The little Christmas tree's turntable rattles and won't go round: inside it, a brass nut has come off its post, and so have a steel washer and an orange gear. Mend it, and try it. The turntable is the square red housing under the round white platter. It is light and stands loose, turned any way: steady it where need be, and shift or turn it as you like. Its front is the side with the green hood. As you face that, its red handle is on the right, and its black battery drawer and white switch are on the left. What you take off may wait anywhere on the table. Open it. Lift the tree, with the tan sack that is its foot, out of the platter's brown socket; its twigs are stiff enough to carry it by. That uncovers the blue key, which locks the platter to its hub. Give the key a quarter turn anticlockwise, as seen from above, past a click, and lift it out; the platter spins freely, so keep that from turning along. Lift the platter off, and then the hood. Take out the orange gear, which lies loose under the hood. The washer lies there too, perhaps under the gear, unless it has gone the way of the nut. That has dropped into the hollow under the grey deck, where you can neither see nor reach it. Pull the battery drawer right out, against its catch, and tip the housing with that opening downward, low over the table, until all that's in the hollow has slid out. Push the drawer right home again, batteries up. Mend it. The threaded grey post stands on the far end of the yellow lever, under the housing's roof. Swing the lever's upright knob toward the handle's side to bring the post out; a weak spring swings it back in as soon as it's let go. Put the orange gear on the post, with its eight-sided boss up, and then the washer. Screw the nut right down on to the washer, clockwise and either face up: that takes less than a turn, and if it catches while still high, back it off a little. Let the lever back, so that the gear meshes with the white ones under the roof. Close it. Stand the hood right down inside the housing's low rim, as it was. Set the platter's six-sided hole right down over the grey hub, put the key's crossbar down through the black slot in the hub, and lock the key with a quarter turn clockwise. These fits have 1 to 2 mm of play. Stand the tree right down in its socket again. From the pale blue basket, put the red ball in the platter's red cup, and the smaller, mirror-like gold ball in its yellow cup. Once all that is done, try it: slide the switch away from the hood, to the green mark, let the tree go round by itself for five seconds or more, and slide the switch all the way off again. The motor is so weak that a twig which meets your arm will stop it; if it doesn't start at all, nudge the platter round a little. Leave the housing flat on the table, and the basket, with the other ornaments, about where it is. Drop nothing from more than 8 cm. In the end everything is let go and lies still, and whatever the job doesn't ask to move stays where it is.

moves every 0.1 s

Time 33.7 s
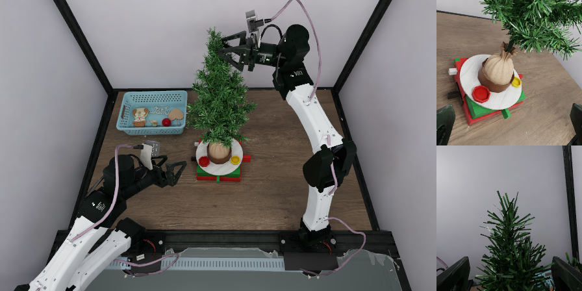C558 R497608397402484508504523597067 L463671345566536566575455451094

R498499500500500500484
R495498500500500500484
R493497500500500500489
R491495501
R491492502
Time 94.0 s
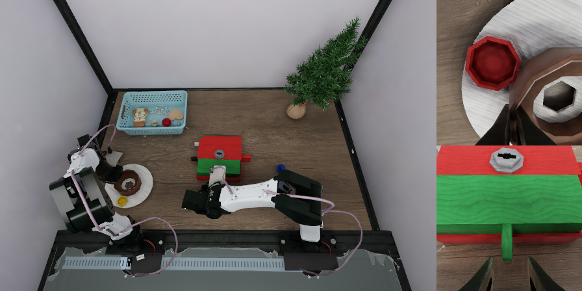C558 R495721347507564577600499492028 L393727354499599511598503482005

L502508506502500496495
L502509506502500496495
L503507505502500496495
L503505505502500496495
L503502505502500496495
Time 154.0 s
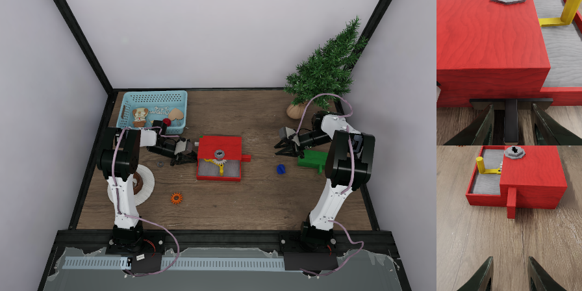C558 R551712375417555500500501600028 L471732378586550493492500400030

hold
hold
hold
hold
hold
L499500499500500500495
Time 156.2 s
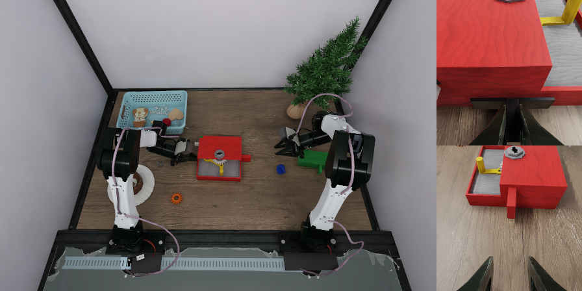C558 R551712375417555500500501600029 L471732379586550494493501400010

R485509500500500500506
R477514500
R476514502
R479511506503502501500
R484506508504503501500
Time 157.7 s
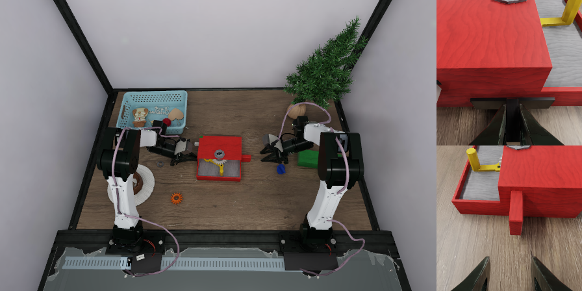C558 R538723374418557498500503600034 L471732379586550494493500400010

R497493504503501503500
R497493503503501502500
R497493503503501502500
R497493502503500502500
R497494502502500502500
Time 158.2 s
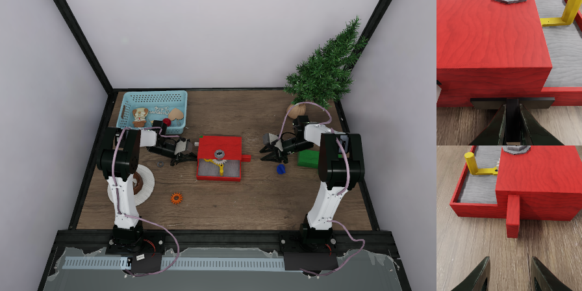C558 R538721375417556500501501600034 L471732379586550494493500400010

R498497501
hold
hold
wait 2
R497500500500501500500
R494500500500502500500
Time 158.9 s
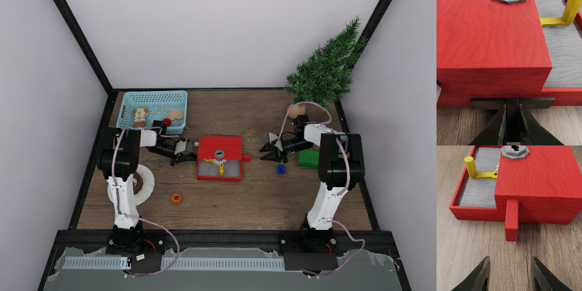C558 R537721375416555501501501600034 L471732379586550494493500400010

R491499500500503500500
R490498501501504500500
R491498503501505500500
R493499504501505500500
R496499505501504500500
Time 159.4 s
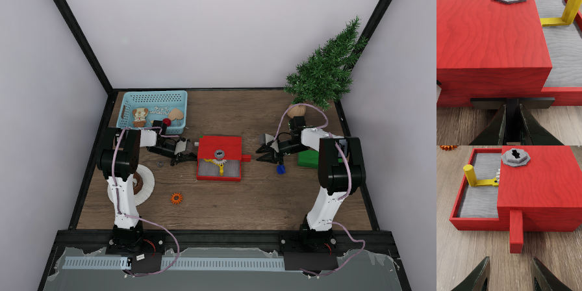C558 R533720374416554503505501600034 L471732379586550494493500400010

R499500505
R500501504
R501501503
R501501501
hold
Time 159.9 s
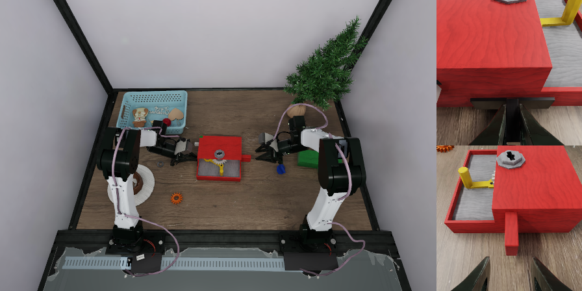C558 R533720375416554505507501600034 L471732379586550494493500400010

hold
R493506502
R486510503
R480514503
R481515504
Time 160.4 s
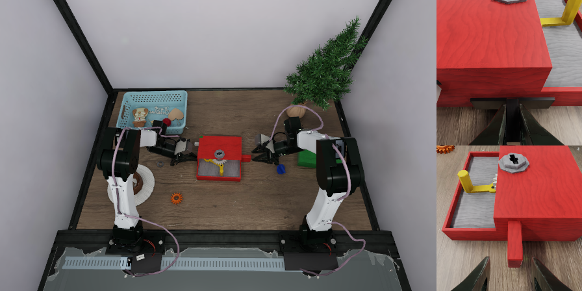C558 R528722374416554504505500600034 L471732379586550494493500400010

R485515506
R492514507
R494516506499502498500
R495517504498501497500
R495518503498501497500
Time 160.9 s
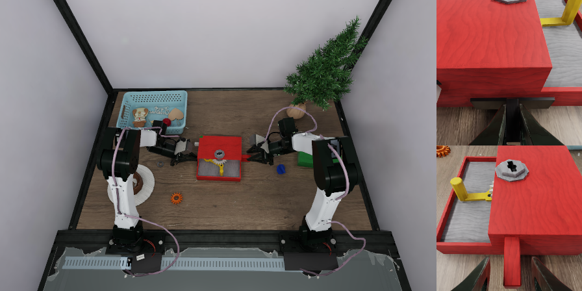C558 R524723376415552505506499600034 L471732379586550494493500400010

R494518503498501497500
R495518503498501497500
R495518503499502496500
R497517503499502496500
R499515503499502496500
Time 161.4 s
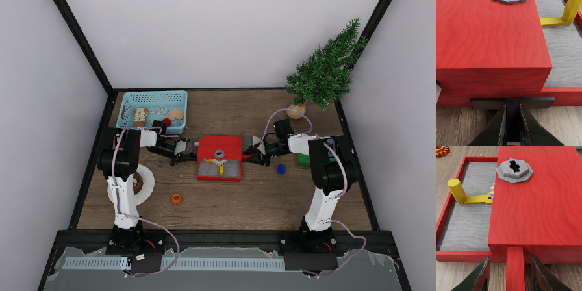C558 R521725375415552504505500600034 L471732379586550494493500400010

R502513504499502496500
R503513504499501496500
R503513504499501496500
R503513503499501496500
R503511503499501497500
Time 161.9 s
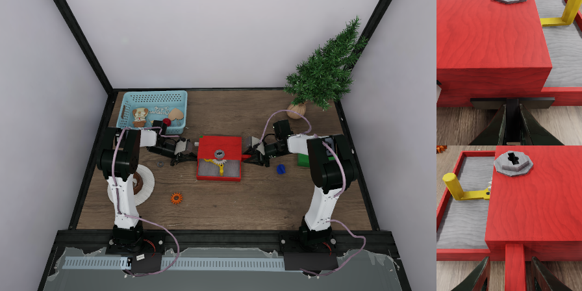C558 R521727375416554504506502600034 L471732379586550494493500400010

R502505504
R501501504
R500499503
R500497503
R500497503
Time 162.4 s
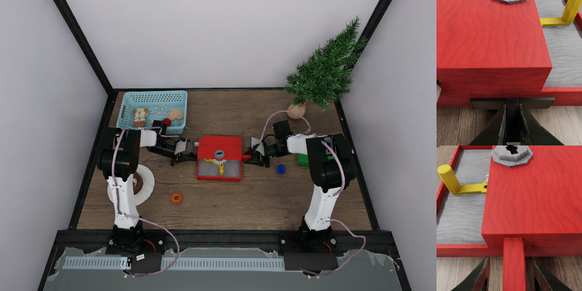C558 R522728376417555504507502600034 L471732379586550494493500400010

R500497503
R499498502
hold
hold
hold
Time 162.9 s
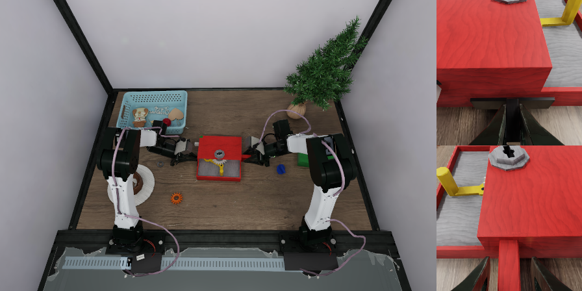C558 R522728376417555505507501600034 L471732379586550494493500400010

R500500499500500500467
R500500499500500500467
R500500499500500500481
R500500499499500500487
R500500499499500500487
R500500499499500500487
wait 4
L500500500
L499499500
L497499501
L495498501
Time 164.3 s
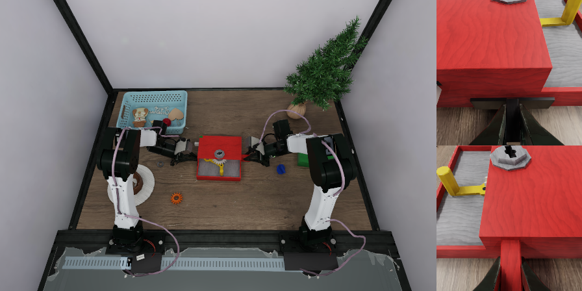C558 R522728376417555505506500600014 L471732379586550494493500400010

L493498501
L490498501
L486499502
L484499502
L482499503
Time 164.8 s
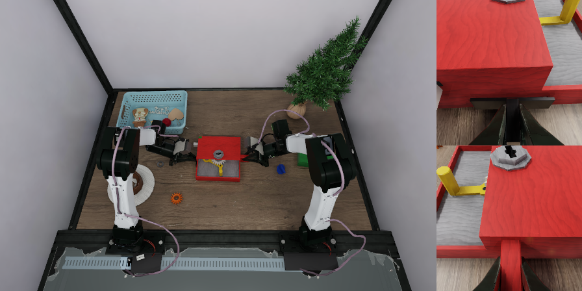C558 R521728376416555504505501600014 L470732378586550492491499400010

L481499504
R503501501 L479499505
R504501501 L477500506502498500500
R505501501 L473501506503497501500
R506501502 L470501507503497501500
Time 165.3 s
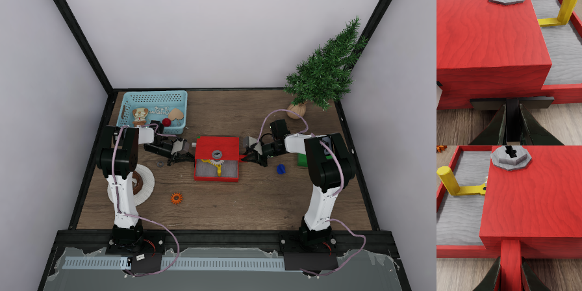C558 R519727375416554503505502600014 L468731377587549490490498401010

R507501503 L465502508503497502500
R509502503 L460503509503497502500
R511503502502502499490 L455505509504497503500
R512505501501502498490 L451507508504496505500
R514507500501502497490 L449509508503496507500
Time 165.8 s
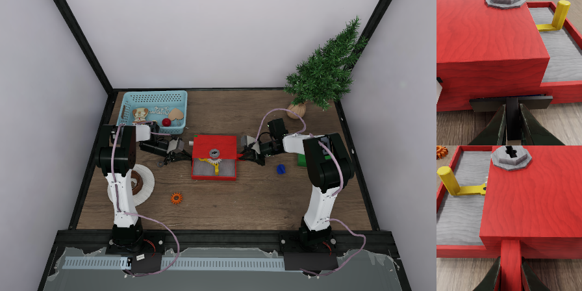C558 R516726376415552502503500600014 L465728377590543488488498401011

R517508500500503497490 L452511509503495508500
R520509500500503496490 L452512510503495509500
R522509500499503496490 L450514510503495510500
R522510499499504496490 L448515510503494510500
R523511499499504496490 L446516510503494511500
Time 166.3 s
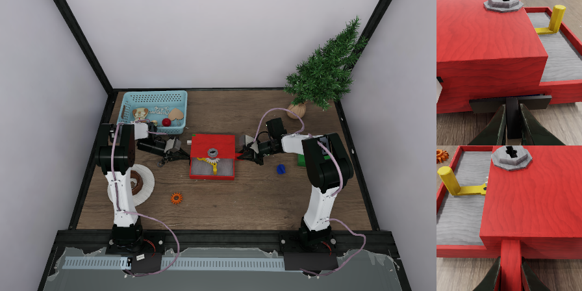C558 R514725376414551502502499600014 L463727378591540487487499401011

R524512499499504495490 L445517510503494512500
R526512499498504495490 L443518510503494513500
R527512498498504495490 L444519510503494513500
R527513498498504495490 L445519510503493513500
R528514498498504494490 L446520510503493514500
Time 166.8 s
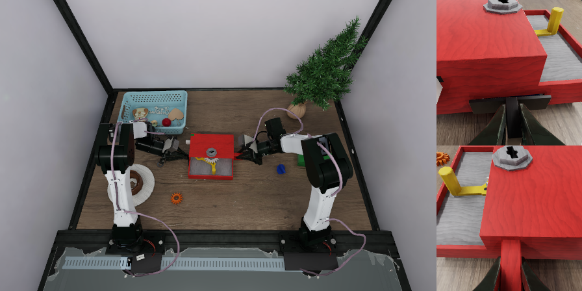C558 R513724376414550502502499600014 L462726377591538487486499401011

R529514499498505494490 L447520510503493514500
R529514499498505494490 L447521511503493514500
R529514499498505494490 L447521511503493514500
R529514499498505494490 L447521511503493514500
R529514499498505494490 L447521511503493514500
R529514499498505494490 L447521511503493514500
R530514499498505494490 L447521511503493514500
R530514499498505494490 L448521511503493514500
R530514499498505494490 L447521511503493514500
R530514499498505494490 L448521511503493514500
R530514499498505494490 L448521511503493514500
R530514499498505494490 L500500500500500500500
R530514499498505494490
R530514499498505494490 L502501500
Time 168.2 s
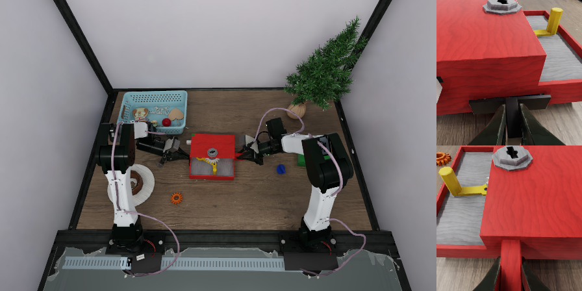C558 R515724376413550501502500600014 L464726377591538486485499401011

R526514500499505494490 L497502501
R522513501500505494490 L493501502
R520513500499504494490 L491501501
R519513500499504494490 L490501500
R519513500499504494490 L490501500
R519513500499504494490 L492503501501497503500
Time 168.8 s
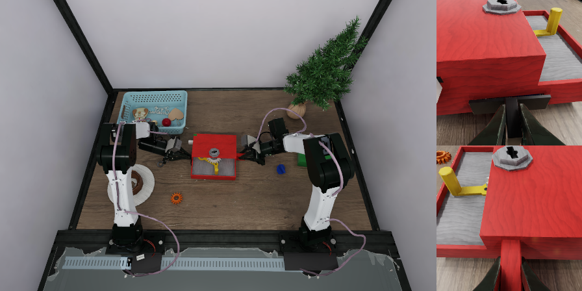C558 R516724376413550502502500600014 L465726377591538485485499401011

R519513500499504494490 L495505502502496505500
R518513500499504494490 L497508503502495506500
R516512500500504494490 L497508502503495508500
R515510500500503495490 L498506504504495509500
R512507501501503496490 L498505505505495511500
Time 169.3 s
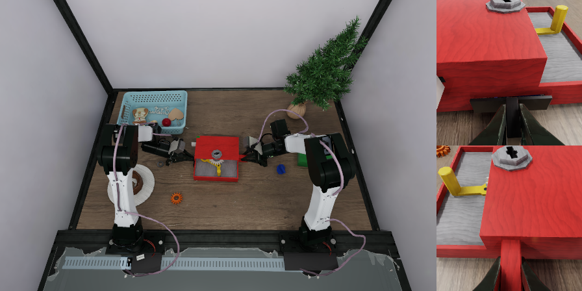C558 R519727375415552502504502600014 L468729377591540488488497401010

R508505502501502497490 L497505507505494511500
R505503502501502497490 L496506507505494511500
R502501502 L494505507505494510500
L494504506504495509500
L495505505504495509500
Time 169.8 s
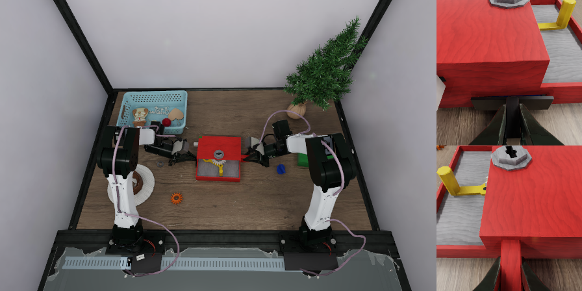C558 R521728376416554504505501600014 L470731378589545492491500400010

L495505504503496508500
L495505503502496507500
R498499499 L494503503502497507500
R498499499 L494503502502497506500
R497499499 L494503502502497506500
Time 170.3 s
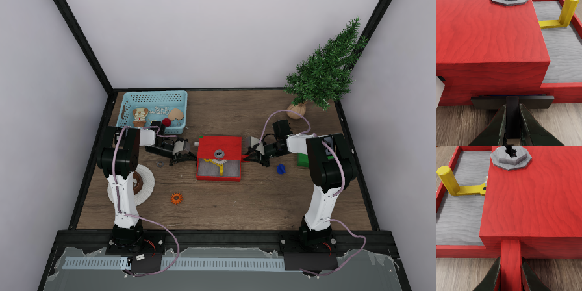C558 R522728376417555505506500600014 L470732379588546493492500400010

R498499499 L494503502502497506500
R497499498 L493503502502497506500
R498499498 L493503502502497506500
R498499498 L494503502502498506500
R498499499 L494503502502498506500
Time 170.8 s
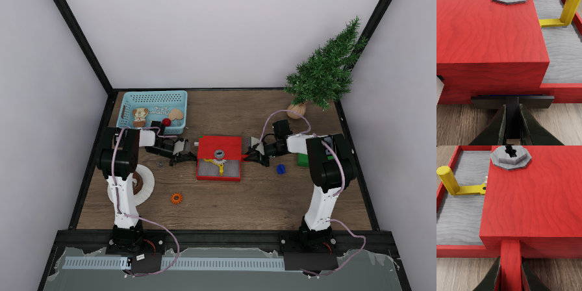C558 R521728376417555505506500600014 L470732379587548494493500400010

R498499499 L494503502501499504500
R498499499 L495503502501499503500
L496502502
L496502502
L497502502
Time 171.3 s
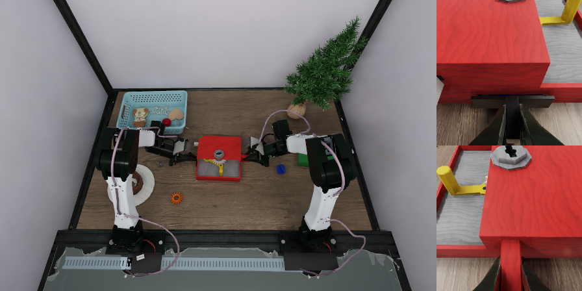C558 R521728376417555505506500600014 L470732379587550495494501400010

L497502501
L497502502
L497502501
L497502501
L497502501
L498502501
hold
L503501500
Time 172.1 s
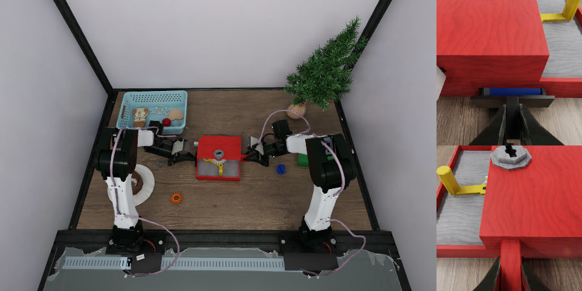C558 R521728376417555505506500600014 L468732379586551496495500400010

L503501500
L503501500
L503501500
L502501500
L502501500
L502501500501501500514
L502501501501501500510
L503499499500501498507
L506494495497501495500
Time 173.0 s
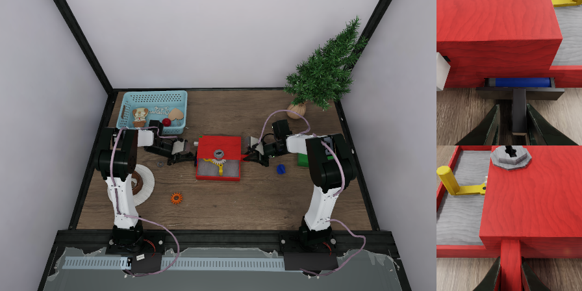C558 R521728376417555505506500600014 L467734381583555498495504400021

L506494494497501494500
L506494494497501495500
L506494494497501495500
L506494494497501495500
L504495495497501496500
L502497496497500497500
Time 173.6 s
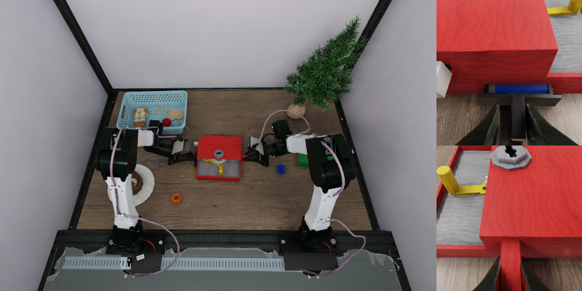C558 R521728376417555505506500600014 L468732380585552497495504400021

L501499497
L500501498
L500502498
L499502499
L499502499
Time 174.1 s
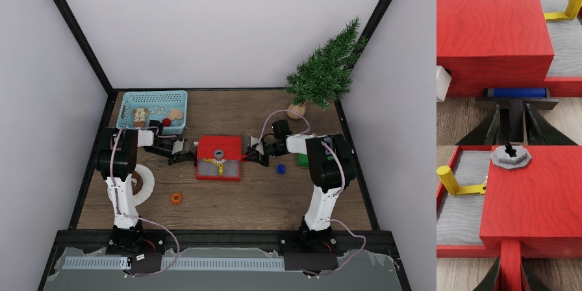C558 R521728376417555505506500600014 L469732380586551497495503400021

L499502499
L500502499
L500502500
L499502500
L499502500
L499502500
L500503499
L501503499499501500500
L501503499499502500500
L501504499499503499500
hold
